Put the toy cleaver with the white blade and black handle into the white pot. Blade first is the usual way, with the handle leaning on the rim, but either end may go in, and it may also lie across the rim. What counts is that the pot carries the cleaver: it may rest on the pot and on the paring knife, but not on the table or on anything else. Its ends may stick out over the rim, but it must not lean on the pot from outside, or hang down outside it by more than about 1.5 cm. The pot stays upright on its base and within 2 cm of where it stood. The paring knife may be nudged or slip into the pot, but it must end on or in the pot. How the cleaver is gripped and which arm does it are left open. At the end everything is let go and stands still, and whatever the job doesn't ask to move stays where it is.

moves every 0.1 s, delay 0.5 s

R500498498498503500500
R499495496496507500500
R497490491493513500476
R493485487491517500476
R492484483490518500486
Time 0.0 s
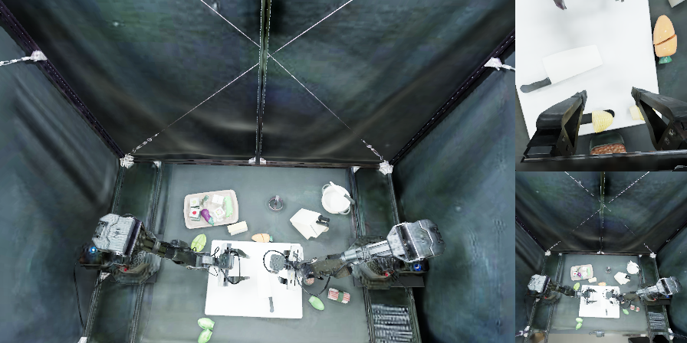C564 R529795290455589511516497599064 L502794290591541494507500600064

R491485482489518500500
R491488481489519498500
R491489481490519498500
R491490480490519497500
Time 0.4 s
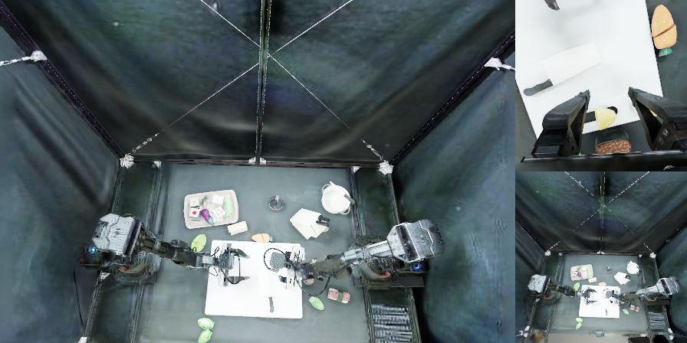C564 R529794289458590511527501596048 L502794290591541494507500600064

R491491479490519497500
R491492479491519496500
R491493479491519496500
R491494479491518495500
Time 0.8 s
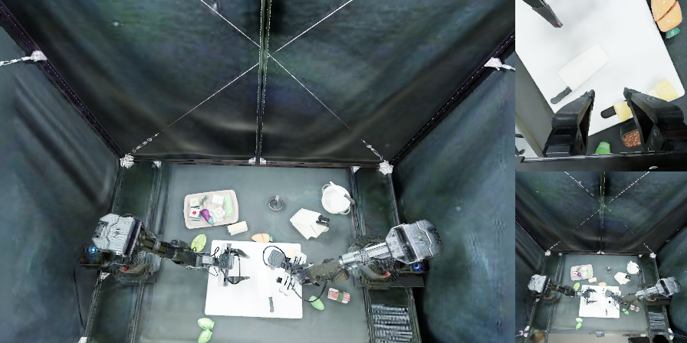C564 R528791283464593510552512585041 L502794290591541494507500600064

R491494479492518495500
R492496480493519494500
R492497479493519494500
R492498479493519494500
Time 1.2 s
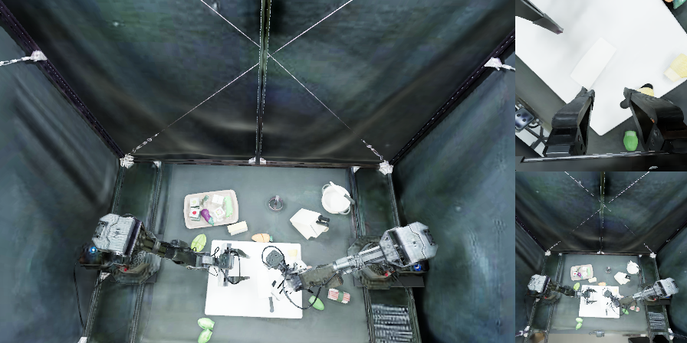C564 R526790278470595508569516570041 L502794290591541494507500600064

R492499480493519494500
R492500481494518493500
R492501482495518492500
R493502483496517492500
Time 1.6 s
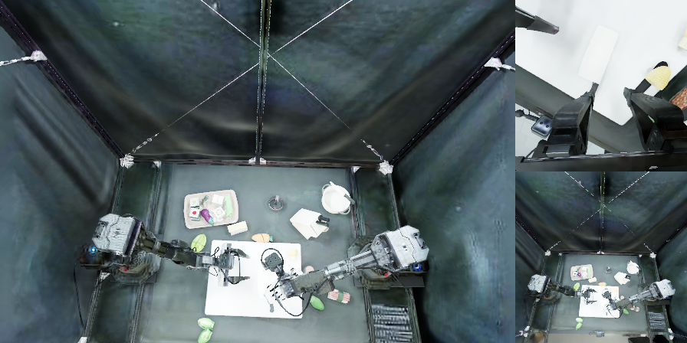C564 R524790272480598506585514550041 L502794290591541494507500600064

R495502486497515493500
R495500490498510497500
R495499491498504499500
R495499492
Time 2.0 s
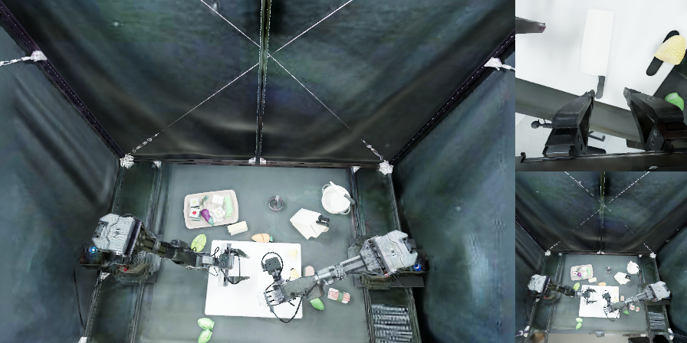C564 R523792266491600503596508527041 L502794290591541494507500600064

R495500492499500500500
R495499491
R495499491500499501500
R495498493
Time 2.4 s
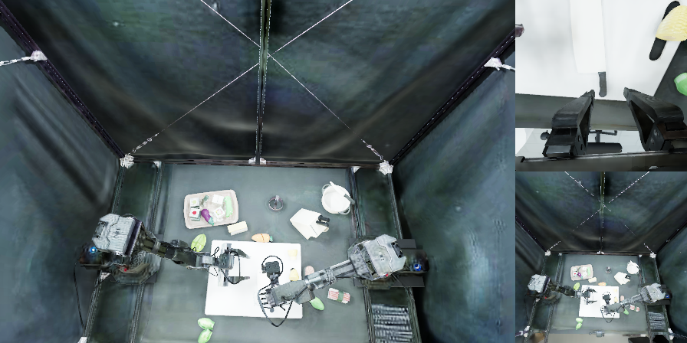C564 R522795263500600501599499511041 L502794290591541494507500600064

R496496495
R496494497
R496494497
R496494497
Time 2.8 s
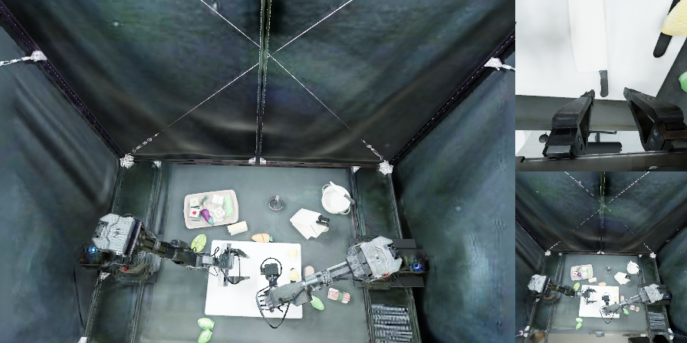C564 R522798261502600500599498511041 L502794290591541494507500600064

R496493497
R496493497
R496493497
R497494498
R497494499
R499496500
R499496500
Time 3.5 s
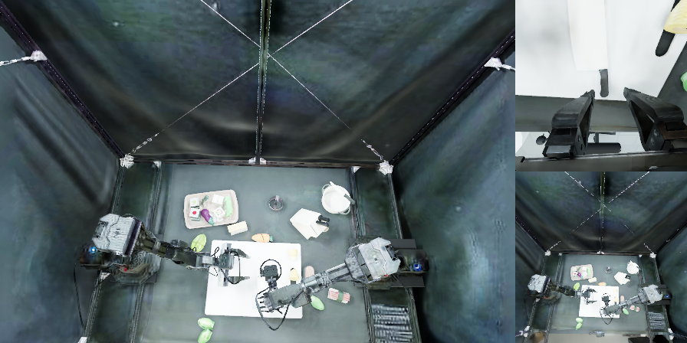C564 R522798260503600501599497512041 L502794290591541494507500600064

R499496500
R499496500
R499496500
R499496500
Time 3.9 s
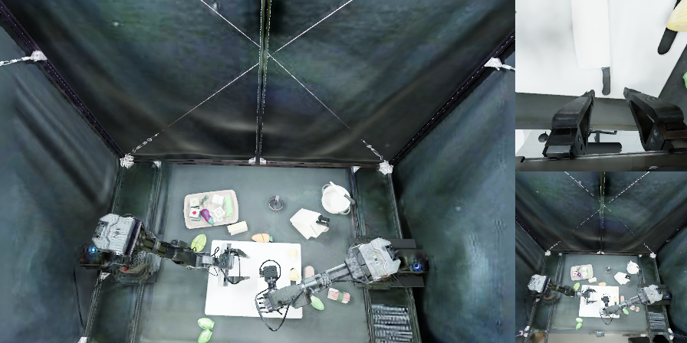C564 R521798259502600501599498512041 L502794290591541494507500600064

R499496500
R500497500
R499497500
R499496500
R500497500
R500507499
R500515498
R502515498
R504520499
R505520499
R505521500501499497500
R505516500
R505514501
R504514501
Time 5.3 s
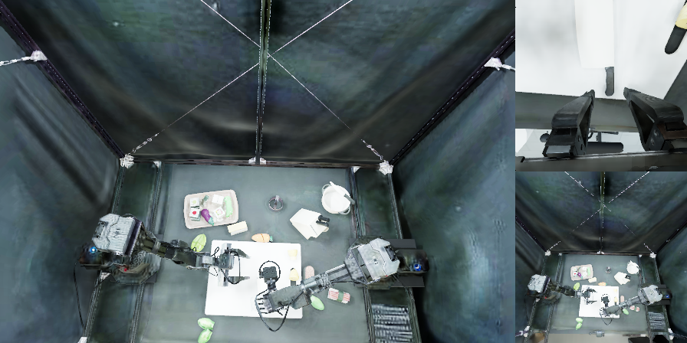C564 R520800258499600500599501511041 L502794290591541494507500600064

R504514501
R504512502
R505512502
R505513502
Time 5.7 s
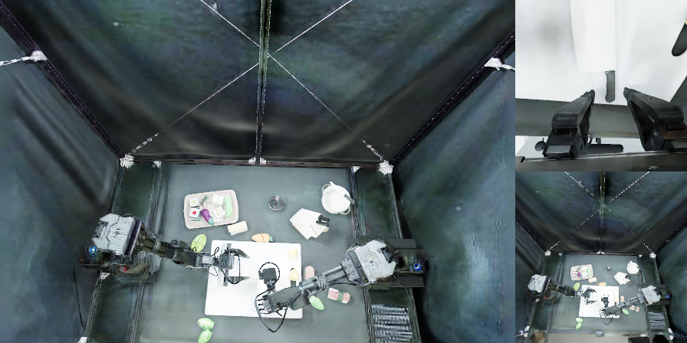C564 R520804258500600500599500512041 L502794290591541494507500600064

R505512502
R505509502
R505509502
R505509502
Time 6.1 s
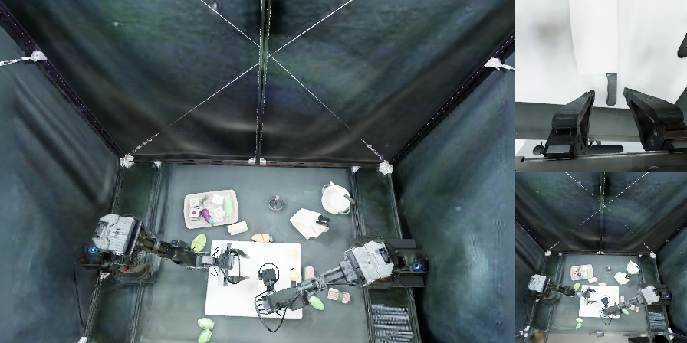C564 R520806258500600500599500512041 L502794290591541494507500600064

R505509502
R505509502
R505509502
R505509502
R505509502
R505509502
R505509502
R505509502
R505509502
R505507502500499499478
R505504502500499499478
R505504502501499498476
R504504502501499498487
R504504502501500499494
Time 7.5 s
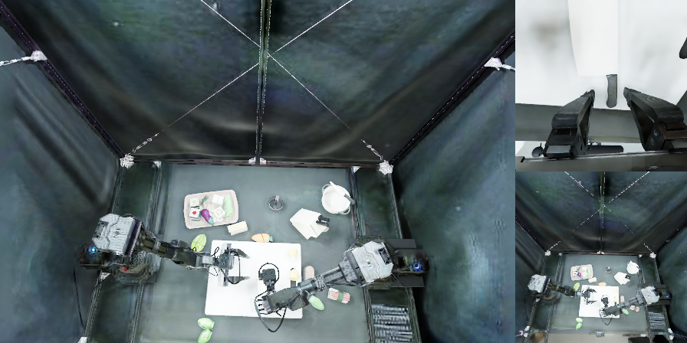C564 R520807258500600500599500512041 L502794290591541494507500600064

R503504501500500499495
R503504502500500499495
R504504502500500498495
R504496501500499499504
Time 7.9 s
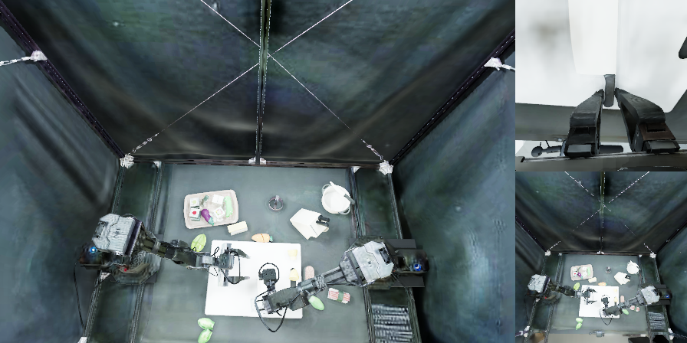C564 R520807258500600500599500512014 L502794290591541494507500600064

R504486501
R504472501
R502460502
R503455502
R506455503
R509461504
R510468505
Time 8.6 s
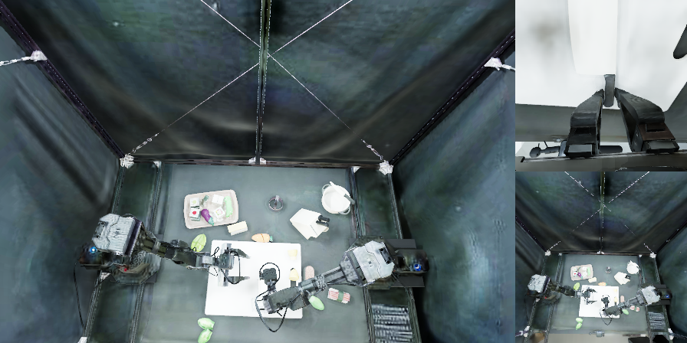C564 R521805258502600500599498512014 L502794290591541494507500600064

R507480503
R504490502
R502497501
R501498501
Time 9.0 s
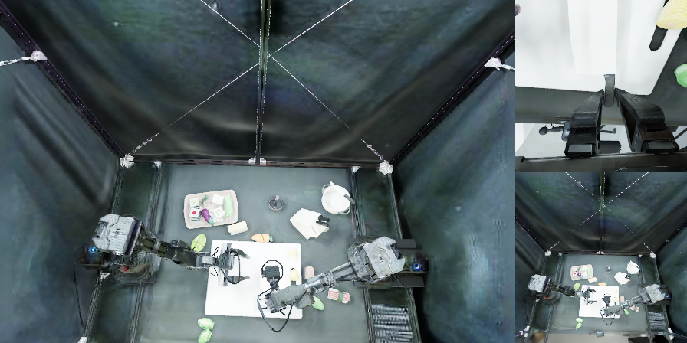C564 R523792259502600500599498512014 L502794290591541494507500600064

R502498502
R501498501
R501498501
R501498501
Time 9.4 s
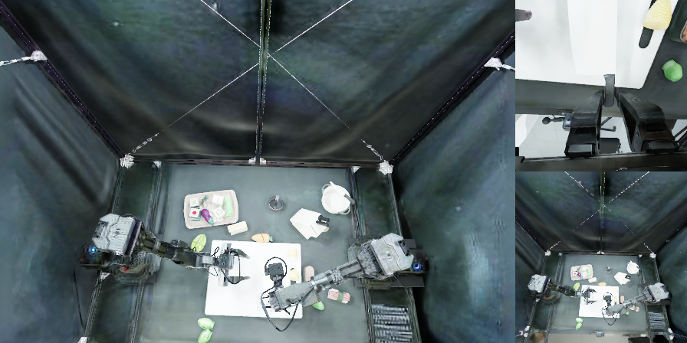C564 R524786260501600500599499512014 L502794290591541494507500600064

R501499501
R501498501
R501498501
R501499501
R501498501
R501499501
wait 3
R506492508501499499500
R512485513501498499500
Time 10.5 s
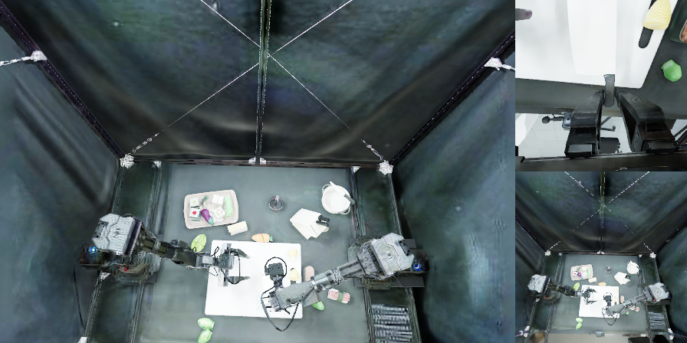C564 R525785260501600500599499513014 L502794290591541494507500600064

R521471523500496500500
R527462531500494500500
R531457535500494500500
R533457536500494499500
R534461538500494499500
R535465540501494499500
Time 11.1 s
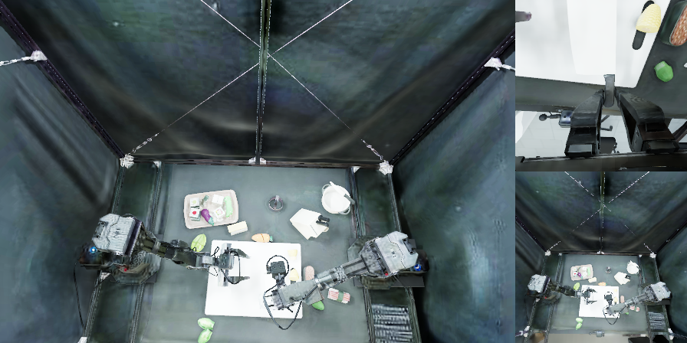C564 R528781262501600500599499516014 L502794290591541494507500600064

R532474537501495499500
R528482533501496498500
R525486531500496498500
R516493521
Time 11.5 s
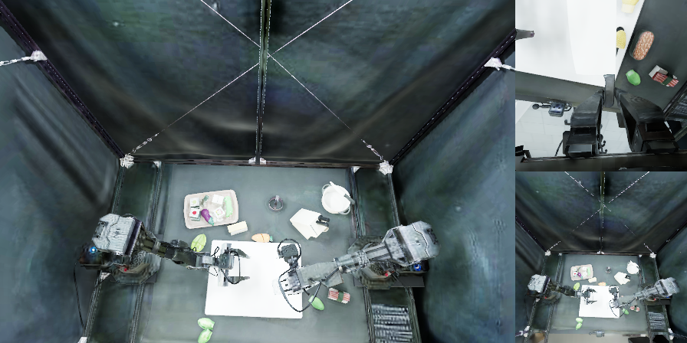C564 R538766273500600500597500525014 L502794290591541494507500600064

R516496522500498498500
R519497525500497498500
R523496531500497498500
R515499522
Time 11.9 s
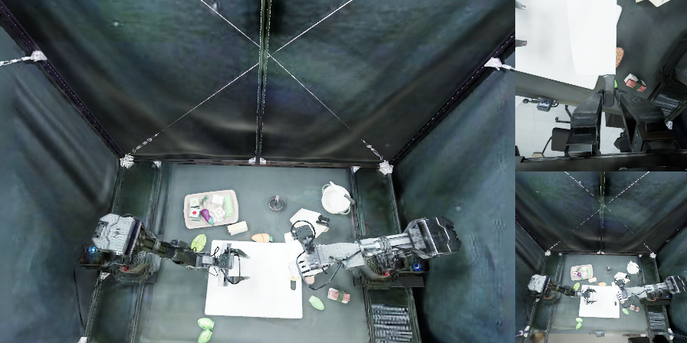C564 R549755286500600500595500532014 L502794290591541494507500600064

R516501523500498498500
R519502526500496498500
R523502533500497498500
R515503524
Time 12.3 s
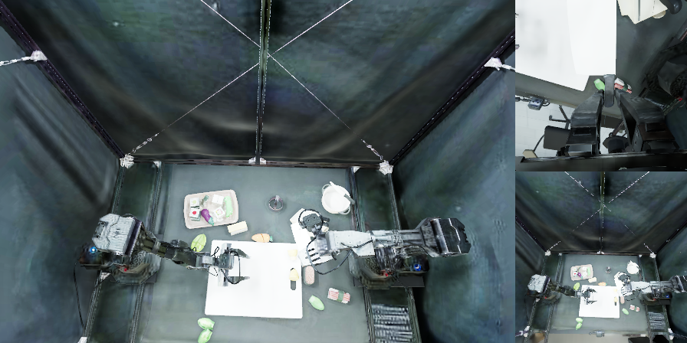C564 R556751294500600500593500537014 L502794290591541494507500600064

R515504523500499498500
R518505526500496497500
R522505534500497497500
R515505524
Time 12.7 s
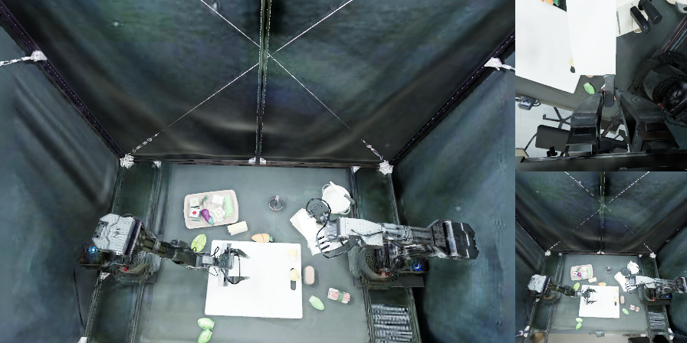C564 R563750303500600500591501542014 L502794290591541494507500600064

R515505524499499498500
R518505527499496498500
R523505534499497498500
R515505524
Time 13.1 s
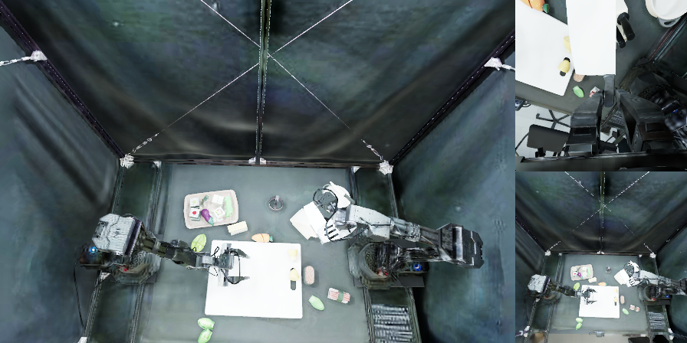C564 R570749312499600500589500546014 L502794290591541494507500600064

R515506524498499498500
R517507528498497497500
R522507534498497498500
R515507524
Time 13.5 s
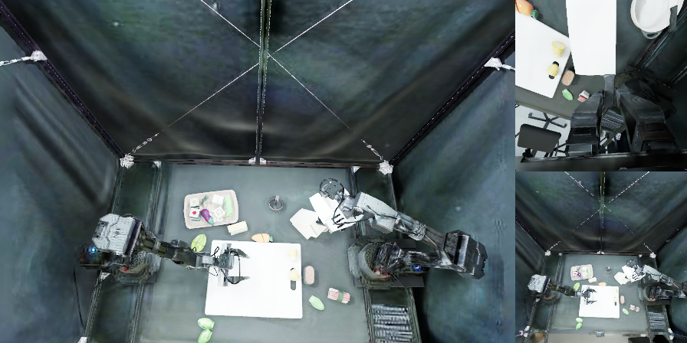C564 R577749321499600500586500550014 L502794290591541494507500600064

R514512524498499498500
R515516528498497498500
R521519534498497498500
R514515525498499498500
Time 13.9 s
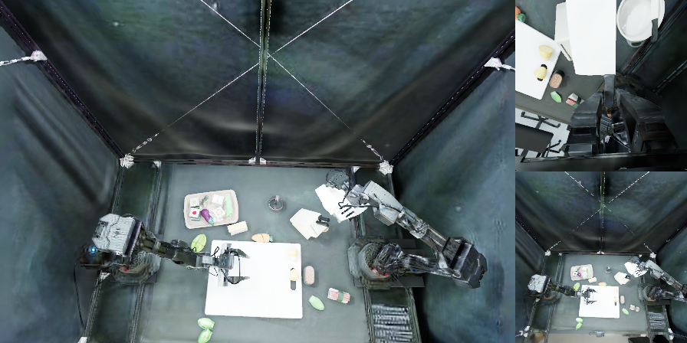C564 R586749331500600500584500555014 L502794290591541494507500600064

R511523520498499498500
R508532518497496499500
R511539521497497499500
R507543516497497499500
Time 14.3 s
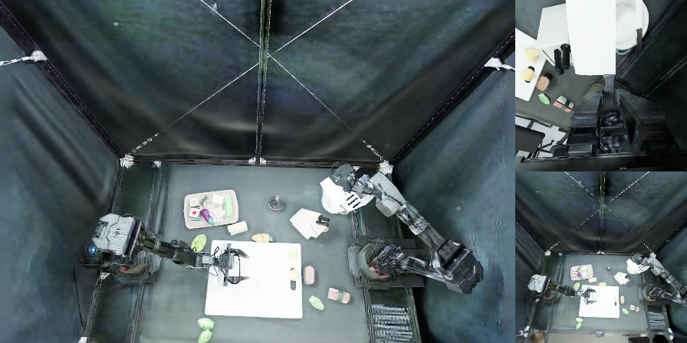C564 R591752338500600501581500558014 L502794290591541494507500600064

R502546509497497499500
R499548505498496499500
R498535502498497499500
R498533502498497499500
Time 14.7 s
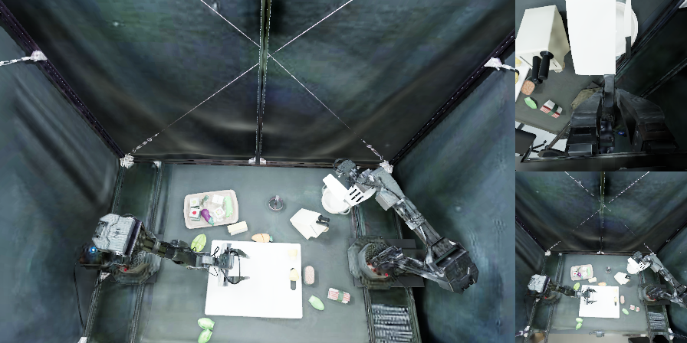C564 R596758345500600501579499562014 L502794290591541494507500600064

R498535502497497499500
R498534501497497499500
R498530501497498499500
R498527500
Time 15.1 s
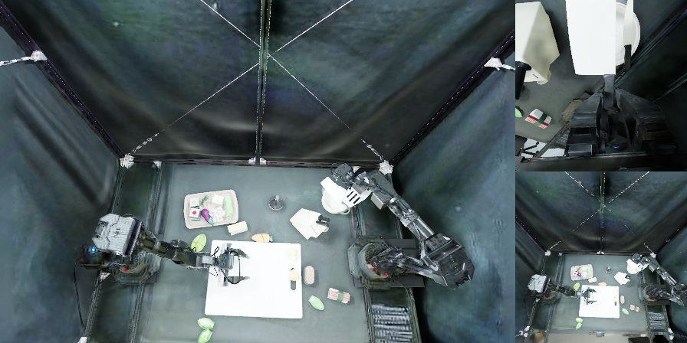C564 R598772348501600501576499565014 L502794290591541494507500600064

R498522501
R498519499
R499517499
R499515499
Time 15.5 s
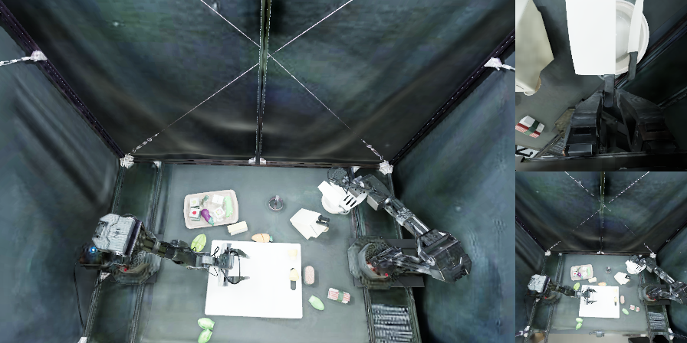C564 R597781349501600500574499568014 L502794290591541494507500600064

R499515498
R499515498
R499513499
R499511499
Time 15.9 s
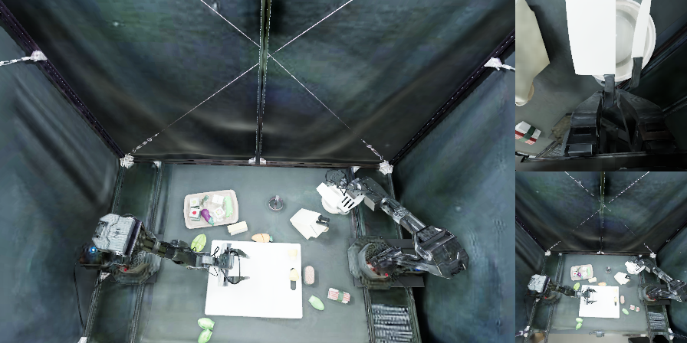C564 R597786349501600500573499568014 L502794290591541494507500600064

R499512499
R499510498
R499509498
R499507498
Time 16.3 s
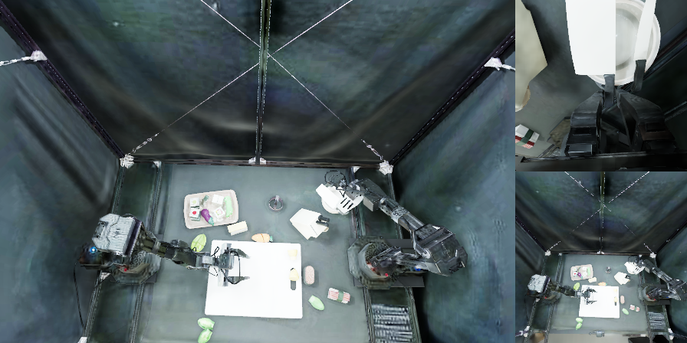C564 R597789349501600500573499568014 L502794290591541494507500600064

R499507498
R499507498
R499507498
R499507498
